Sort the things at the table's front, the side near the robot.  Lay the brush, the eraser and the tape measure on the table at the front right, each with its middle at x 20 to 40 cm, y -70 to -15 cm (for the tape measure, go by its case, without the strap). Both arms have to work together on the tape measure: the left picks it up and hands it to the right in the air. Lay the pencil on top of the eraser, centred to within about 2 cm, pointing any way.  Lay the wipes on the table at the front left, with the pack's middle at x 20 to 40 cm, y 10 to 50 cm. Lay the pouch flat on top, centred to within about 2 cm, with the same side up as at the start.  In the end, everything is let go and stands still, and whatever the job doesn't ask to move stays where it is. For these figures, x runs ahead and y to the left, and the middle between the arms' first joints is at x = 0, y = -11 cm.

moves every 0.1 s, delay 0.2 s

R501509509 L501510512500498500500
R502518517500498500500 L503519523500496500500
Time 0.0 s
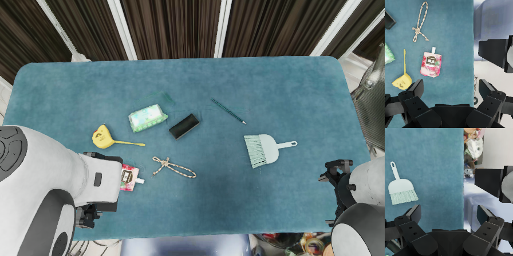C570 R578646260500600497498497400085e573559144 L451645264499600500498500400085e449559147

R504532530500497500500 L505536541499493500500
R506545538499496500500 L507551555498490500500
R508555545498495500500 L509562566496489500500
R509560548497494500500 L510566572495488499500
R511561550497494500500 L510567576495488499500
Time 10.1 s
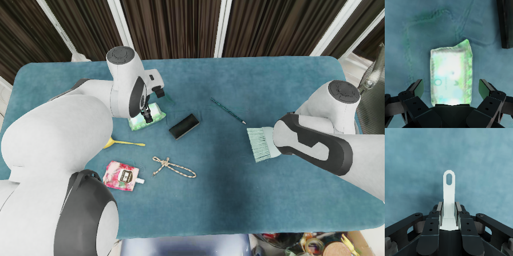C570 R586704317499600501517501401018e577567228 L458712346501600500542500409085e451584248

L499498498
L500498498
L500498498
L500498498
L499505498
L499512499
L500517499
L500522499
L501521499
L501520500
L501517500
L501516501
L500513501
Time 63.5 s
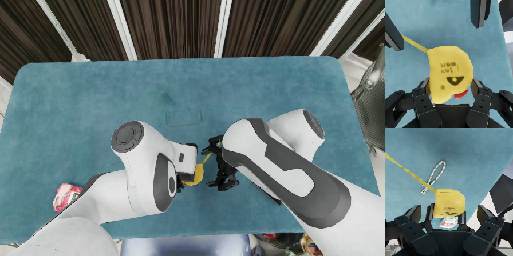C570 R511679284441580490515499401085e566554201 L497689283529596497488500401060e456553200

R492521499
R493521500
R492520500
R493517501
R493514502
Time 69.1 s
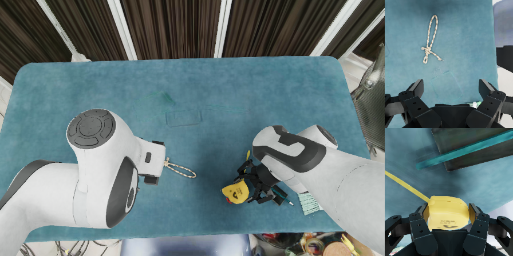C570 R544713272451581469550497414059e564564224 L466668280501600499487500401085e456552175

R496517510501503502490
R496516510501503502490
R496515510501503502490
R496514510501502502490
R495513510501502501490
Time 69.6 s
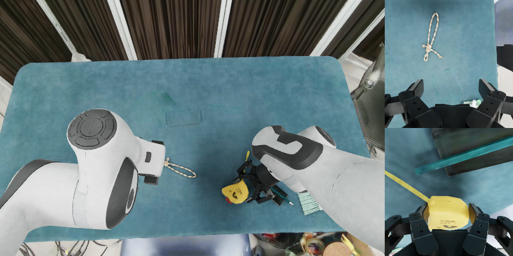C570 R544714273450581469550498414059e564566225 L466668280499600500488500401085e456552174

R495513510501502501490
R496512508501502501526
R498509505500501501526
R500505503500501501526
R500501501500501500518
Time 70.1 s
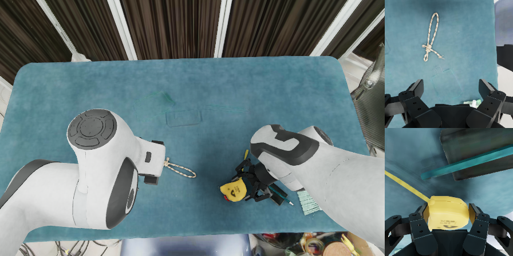C570 R543717275449581470549499413063e563567227 L466668280499600500488500401085e456552174

R500498500500500500505
R499496499
R499496498
R499497498
R500497498
R500497498
R500497498
R500497498
R500497498
R500497498
R500497498
R500484498
R500472497
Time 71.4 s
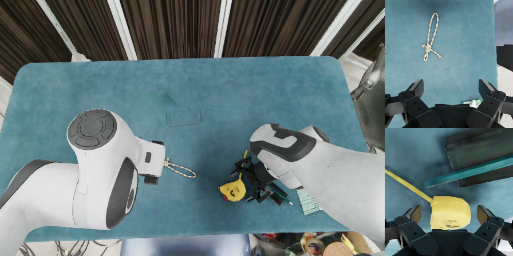C570 R543718276448581471549499413085e564568228 L466668280499600500488500401085e456552174

R505460498501500496500
R511452499503501492500
R520447503507501484500
R527446507512501478500
R531447510515501473500
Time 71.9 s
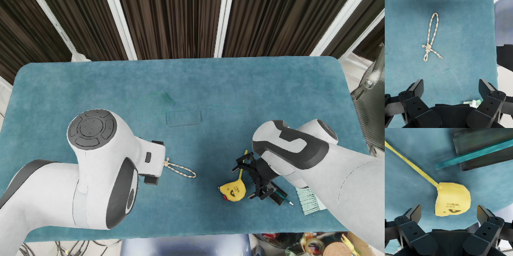C570 R544708278452583472549500413085e566563221 L466668280499600500488500401085e456552174

R531448510517501472500
R529452510517501473500
R528456510516502474500
R523467508513502480500
R517476506510502485500
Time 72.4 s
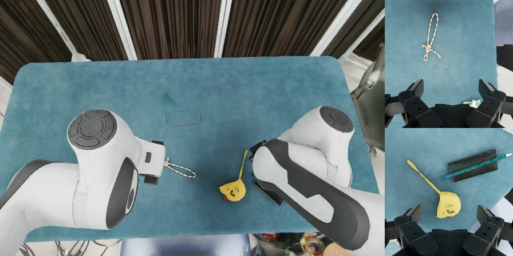C570 R557686284487599490550498413085e573553198 L466668280499600500488500401085e456552174

R509489503506501492500
R506497502504501495500
R505502501502501497500
R505503501502501497500
R504503501502501498500
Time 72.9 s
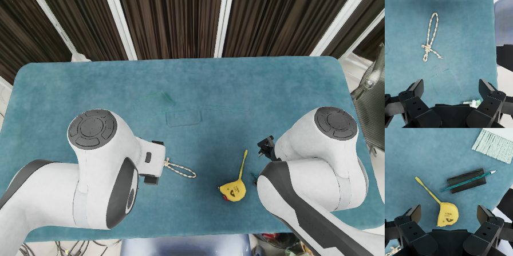C570 R560680285498600498549499413085e576551189 L466668280499600500488500401085e456552174

R504503502
R503502501
R503501501
hold
hold
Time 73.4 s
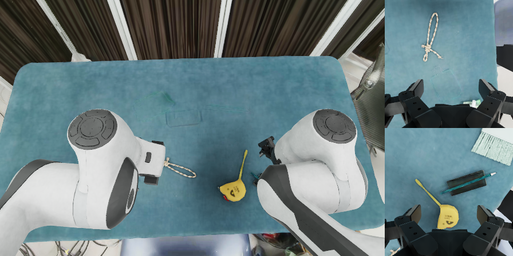C570 R561680285499600499549500413085e576551189 L466668280499600500488500401085e456552174

hold
hold
hold
hold
hold
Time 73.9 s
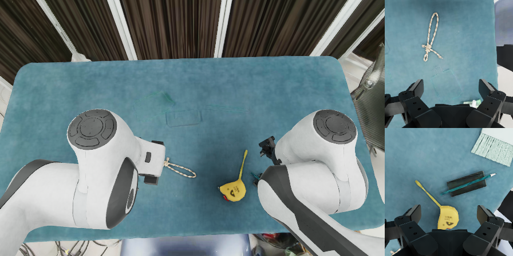C570 R561680285500600499548500413085e576551189 L466668280499600500488500401085e456552174

hold
hold
hold
hold
hold
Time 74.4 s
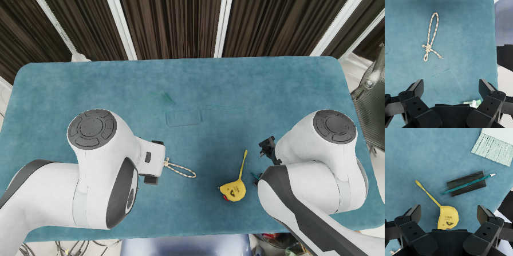C570 R561680285500600499548500413085e576551189 L466668280499600500488500401085e456552174

hold
hold
hold
hold
hold
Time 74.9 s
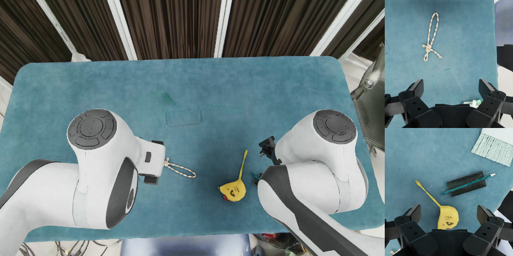C570 R561680285500600499548500413085e576551189 L466668280500600500488500401085e456552174

done
